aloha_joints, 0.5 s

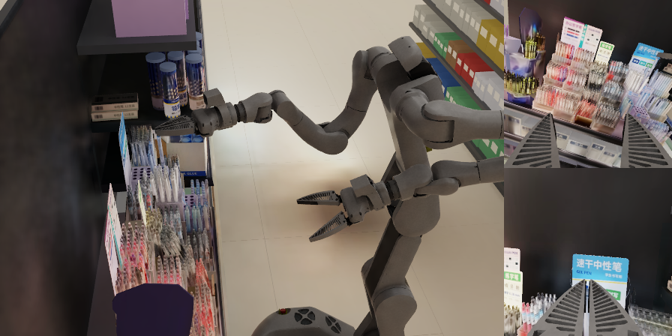R joints -55 4 -17 -125 -1 -51 1, 717 -19 454, 96 29 -3, 29 -96 2, 5. L joints 166 17 -16 -168 -36 -3 14, 316 263 302, 95 1 -32, 11 -95 28, 119. Camera 621 1561 1385, -10 -82 -56, -99 12 0
[2.901, 0.297, -0.277, -2.938, -0.632, -0.060, 0.249, 0.99, -0.958, 0.073, -0.294, -2.174, -0.025, -0.898, 0.025, 0.04]

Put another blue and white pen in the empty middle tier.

[2.901, 0.297, -0.277, -2.938, -0.632, -0.060, 0.249, 0.99, -1.039, 0.039, -0.299, -2.299, -0.029, -0.928, 0.031, 0.01]
